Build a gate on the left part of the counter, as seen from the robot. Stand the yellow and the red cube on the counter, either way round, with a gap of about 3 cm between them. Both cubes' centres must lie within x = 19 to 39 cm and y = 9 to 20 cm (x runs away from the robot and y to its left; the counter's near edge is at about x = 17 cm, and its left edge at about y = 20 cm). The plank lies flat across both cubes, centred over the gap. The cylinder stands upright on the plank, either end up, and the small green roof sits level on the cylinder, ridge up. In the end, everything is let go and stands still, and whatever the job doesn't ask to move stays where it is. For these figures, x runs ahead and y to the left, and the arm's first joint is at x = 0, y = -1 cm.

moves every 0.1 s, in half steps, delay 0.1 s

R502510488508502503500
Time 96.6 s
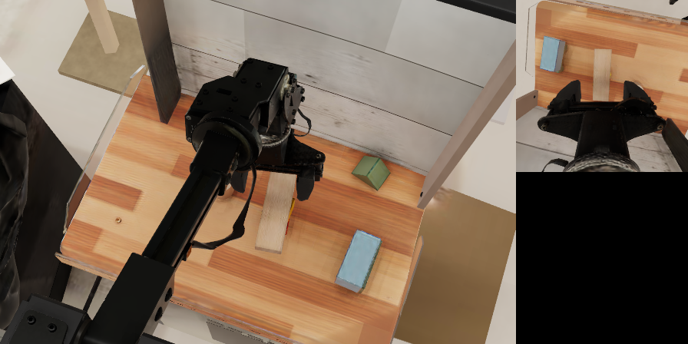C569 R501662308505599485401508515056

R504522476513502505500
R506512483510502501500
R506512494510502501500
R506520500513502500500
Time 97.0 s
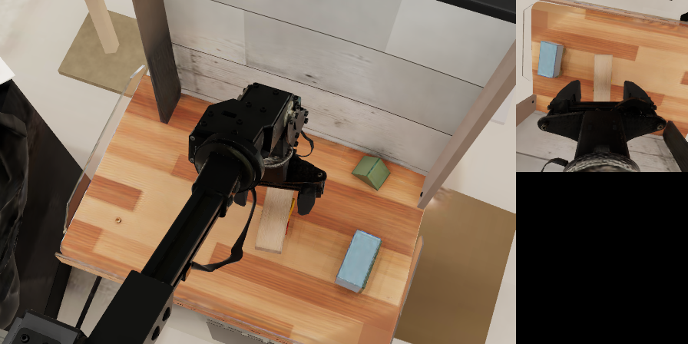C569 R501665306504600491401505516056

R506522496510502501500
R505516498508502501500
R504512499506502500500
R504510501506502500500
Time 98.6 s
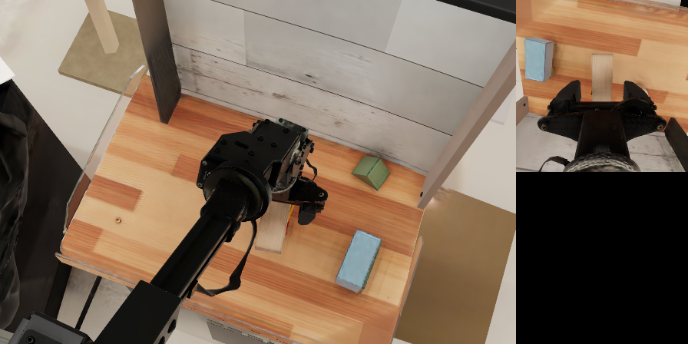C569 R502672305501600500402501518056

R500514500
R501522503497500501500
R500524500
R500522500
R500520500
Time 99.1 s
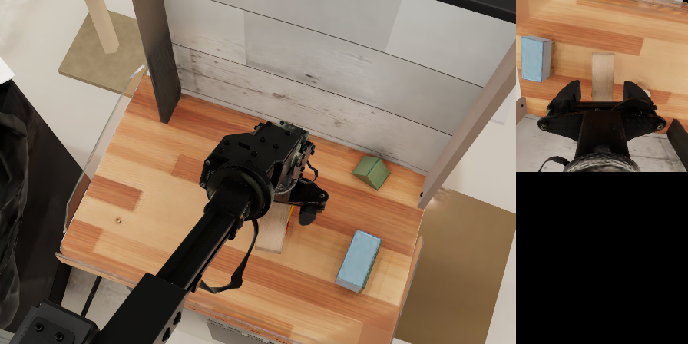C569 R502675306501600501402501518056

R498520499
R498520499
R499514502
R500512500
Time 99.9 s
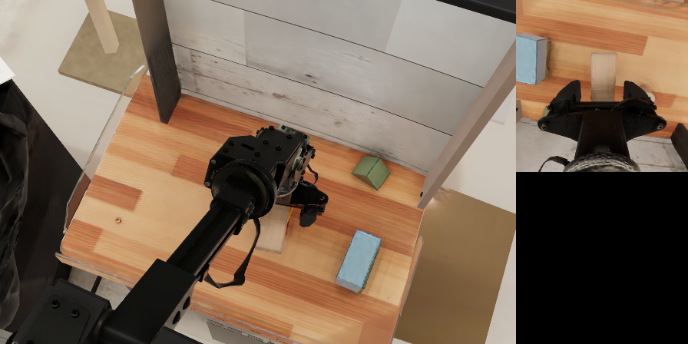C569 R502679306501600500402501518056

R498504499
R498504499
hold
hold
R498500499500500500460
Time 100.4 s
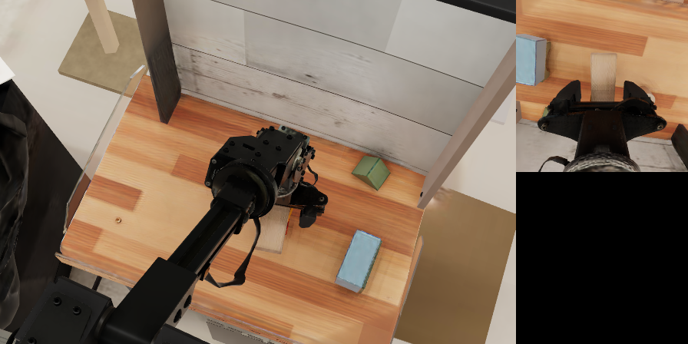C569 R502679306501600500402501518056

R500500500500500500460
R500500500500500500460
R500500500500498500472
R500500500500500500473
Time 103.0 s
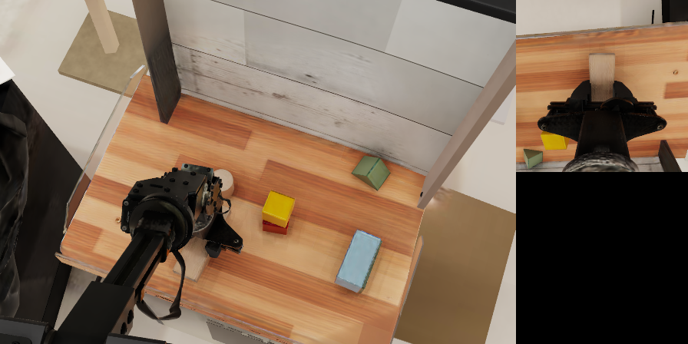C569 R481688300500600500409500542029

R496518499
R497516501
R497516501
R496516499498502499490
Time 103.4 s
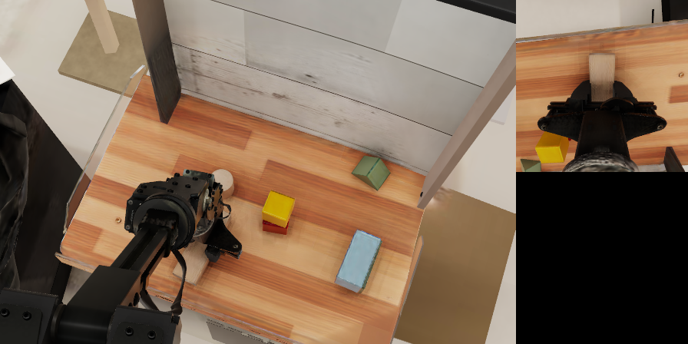C569 R481691300500600500410500543029

R498514499
R497512501
R497510501
R499506502
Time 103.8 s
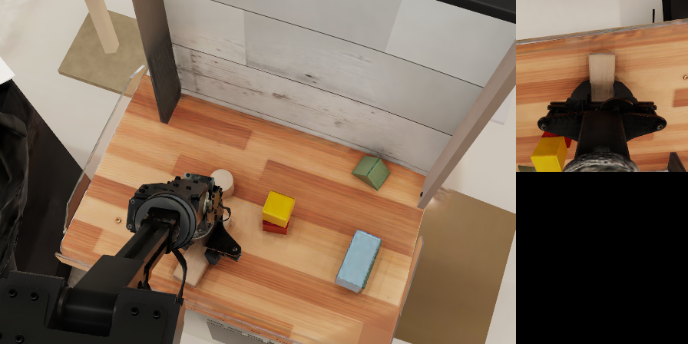C569 R481694300500600499410500544029

R497504501500500500517
R499502502500500500517
R499502502500500500513
hold
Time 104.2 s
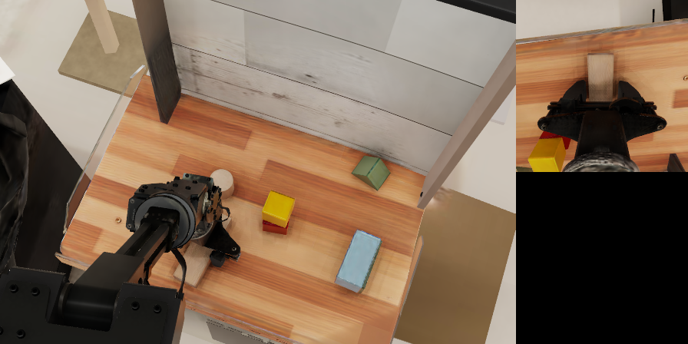C569 R481694300500600499410500544043

hold
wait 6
R500476506504500499500
R502450513511498498500
R514418513510496497507
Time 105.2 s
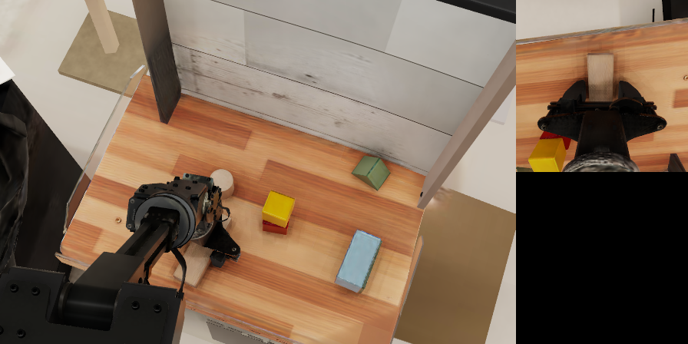C569 R481691301500600504410499545044

R524398510503494499507
R547420516501494498509
R566448516501496498506
R567466508496500501500
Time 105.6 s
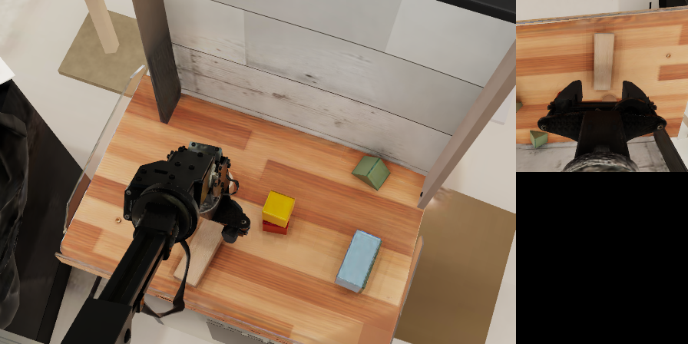C569 R487677304500600505408498540055

R550478502
R542492502494500500500
R536502500491496501500
R535504497493498502500
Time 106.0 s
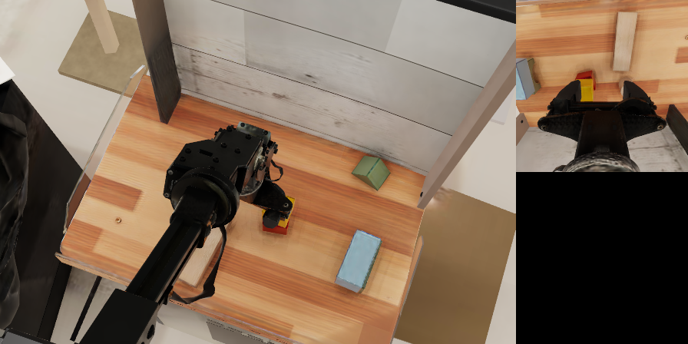C569 R496674307501600505408499539055

R529504495493500502500
R523502495493498502500
R515502493493498502500
R511506493493500502500
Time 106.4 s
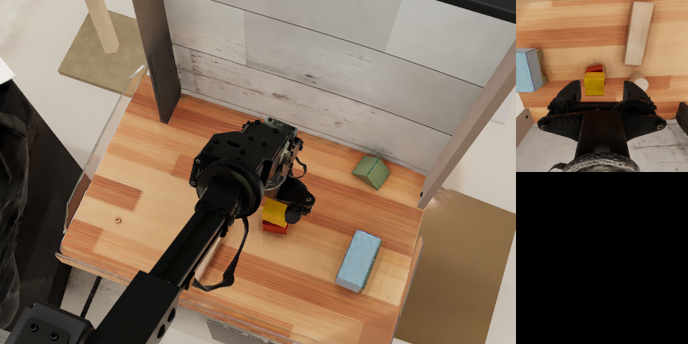C569 R500675308501600504408499538055

R508508494495498502500
R508510496496496501500
R508512496
R507510498
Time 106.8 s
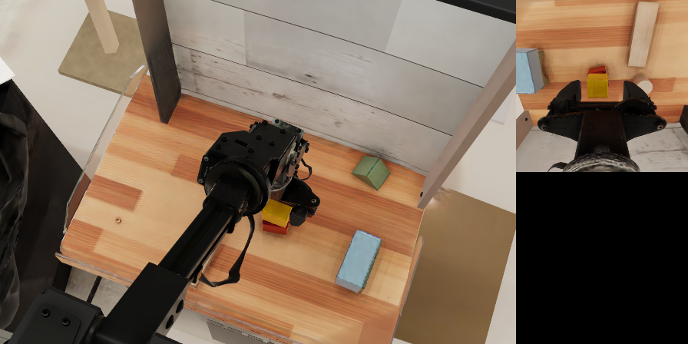C569 R500677307500600501407500538055

R505504498
R507500498
R507498498
R507498498
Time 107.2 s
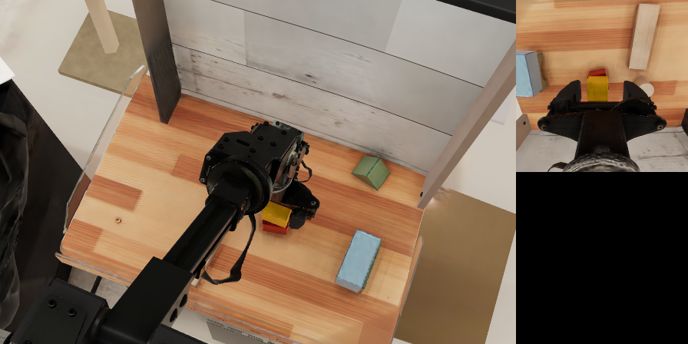C569 R501678307500600500407500538055

R505498498
R505500498
R504498499
hold
hold
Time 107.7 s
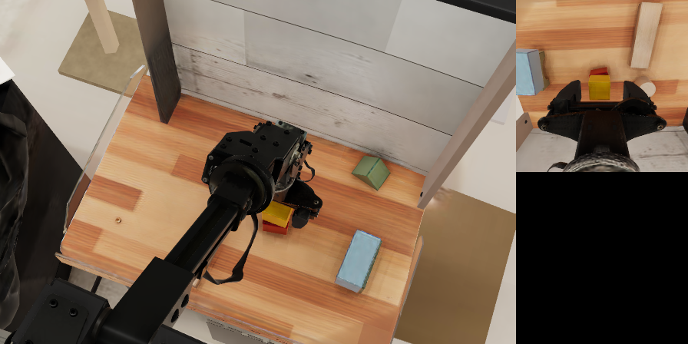C569 R501678307500600500407500537055

hold
R500514500
R502522505501502503500
R502526505
R503522503
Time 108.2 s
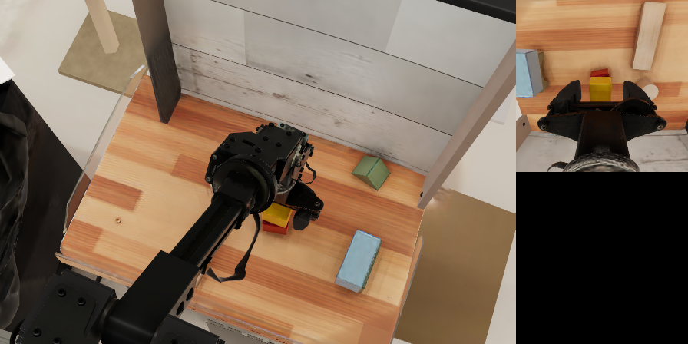C569 R502681307500600499407500537055

R502518505
R501518504
R501518504
R501512504
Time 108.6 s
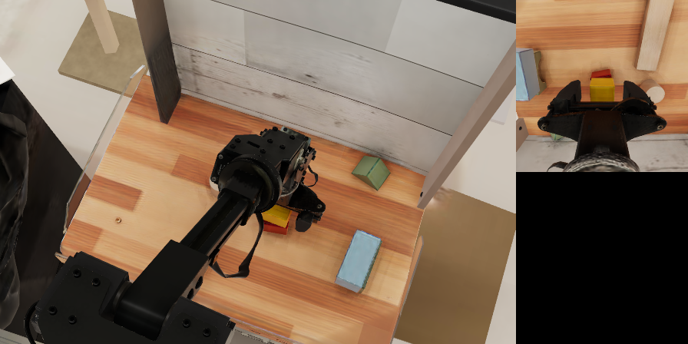C569 R502684308500600499407500537055

R499510502
R499508504
R499506504504502501460
R499504502502502501460
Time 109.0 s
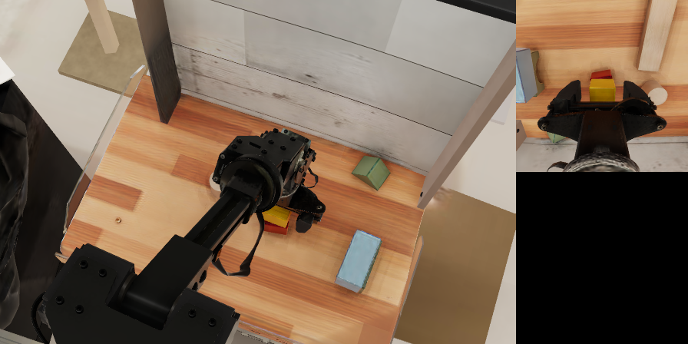C569 R503685308500600499407500537041

R499502502502500501460
R499502502502500501472
R499502502502502501472
R499502502502502501472
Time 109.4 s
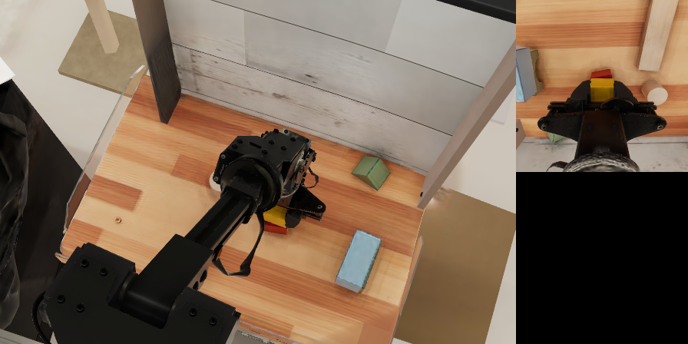C569 R503686308500600500407500536029

hold
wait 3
R502474507505500498490
R502450511508500496490
R474454521
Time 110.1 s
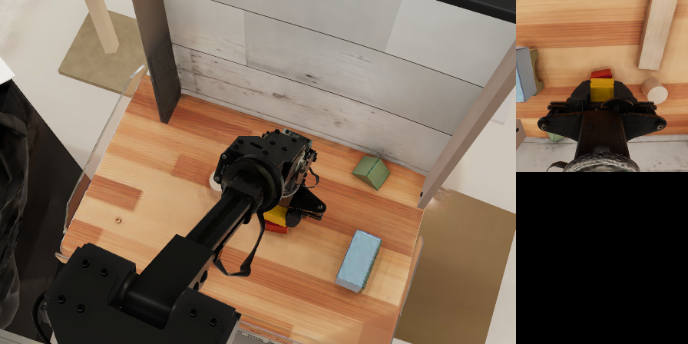C569 R503684309501600503407500537029

R445462530503496497490
R431476527498492499490
R423484526496492501490
R422490524494494500490
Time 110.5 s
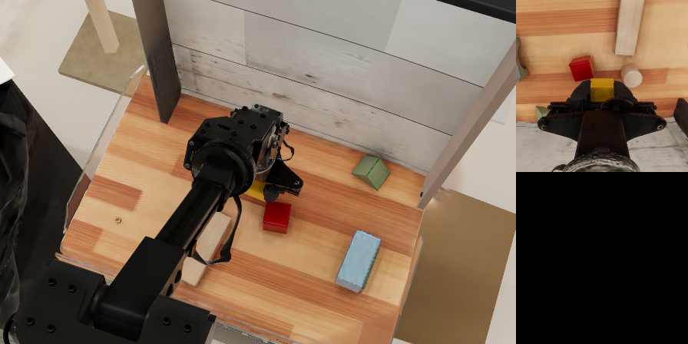C569 R494679316501600506408499539029

R423494522494492500490
R442496514494492500490
R444508510491492501490
R438516515489496501490
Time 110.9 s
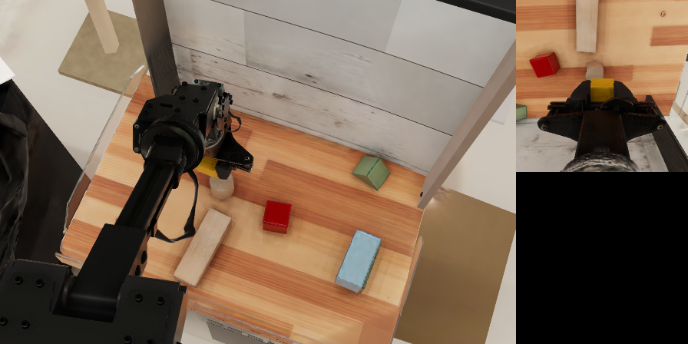C569 R482679321500600507407498537029

R429520516489494501490
R446514509492492499490
R463522504492494499490
R475528504494496498490
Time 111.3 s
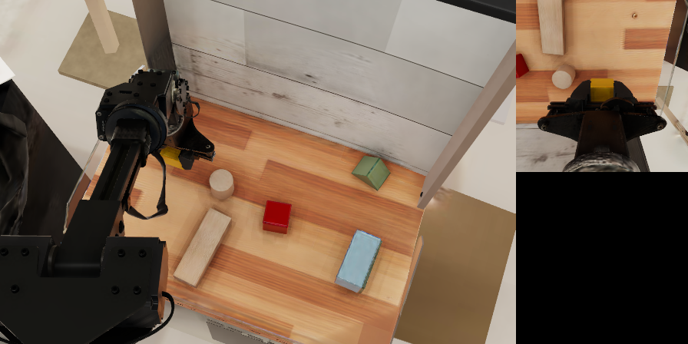C569 R472683325499600504406498535029

R478530503494496498490
R480524504
R487512506
R494510504
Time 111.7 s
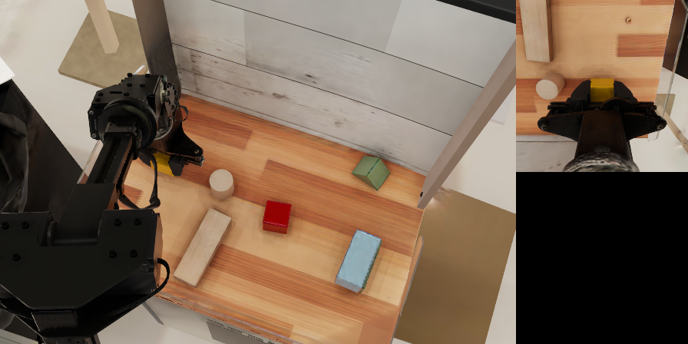C569 R469689325499600499406500534029

R495512502
R496512501
R497512501
R496508501
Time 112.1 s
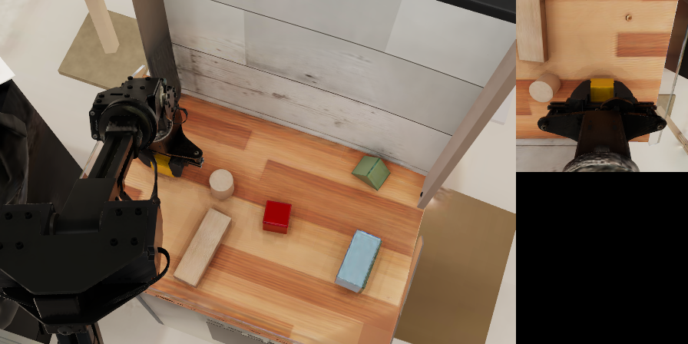C569 R469691325500600500406500534029

R496506501
R496508501
R496506501
R496502501
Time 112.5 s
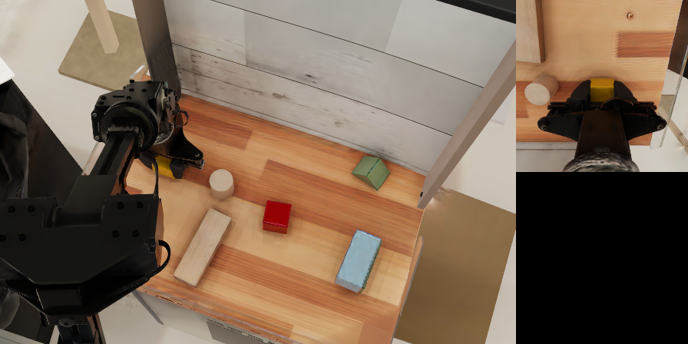C569 R469693326500600500406500534029

R496502501501498498516
R496500499501498498516
R496502499499498497513
R496500499
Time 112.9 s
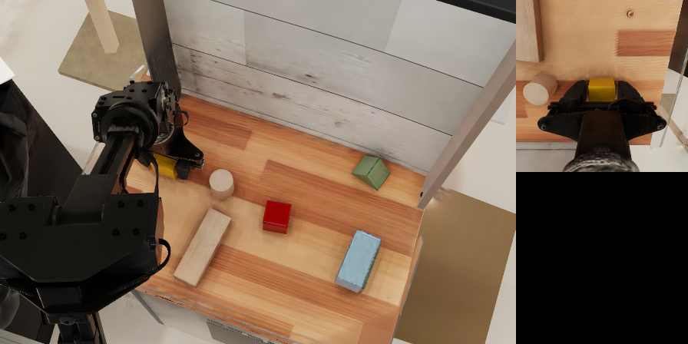C569 R469693326500600501406500534043

R495500496
R496498499
hold
hold
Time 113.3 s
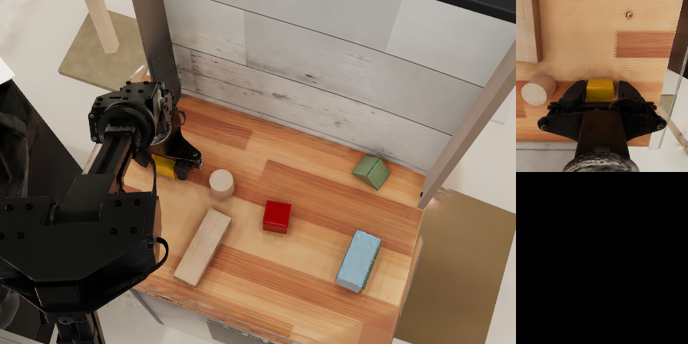C569 R469693326501600500406500533043

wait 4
R499476504504500501500
R501452511508500501500
R521430501508496501505
R541418486506492502505
R554448472502494501508
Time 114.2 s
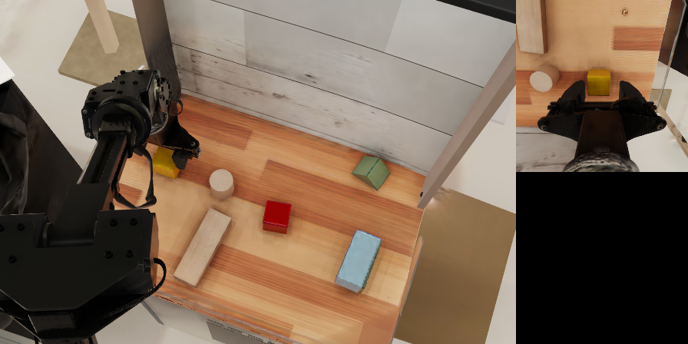C569 R470683327500600506404499528048

R562476466497500501506
R561494458493500502500
R561494458496498501500
R560494459496498501500
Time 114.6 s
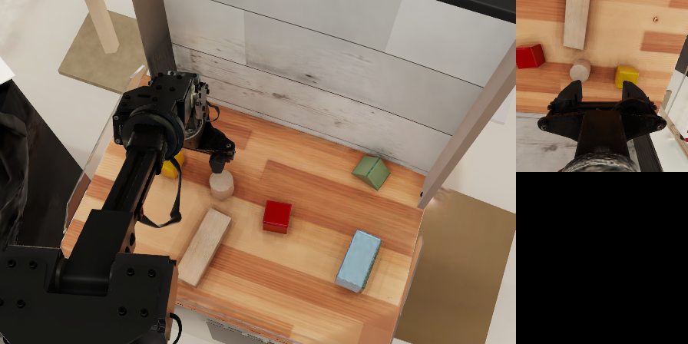C569 R481680321501600505403500524053

R560496459495498502500
R559498459495498502500
R556498460
R537496473
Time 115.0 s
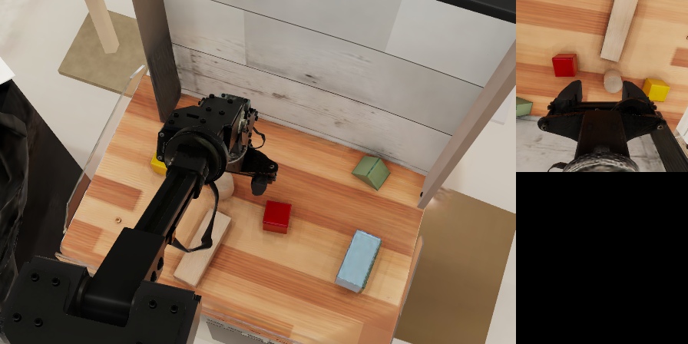C569 R492680314501600502402501520053

R531502477497500501500
R531508479499494502500
R533508478
R529508478497500501500
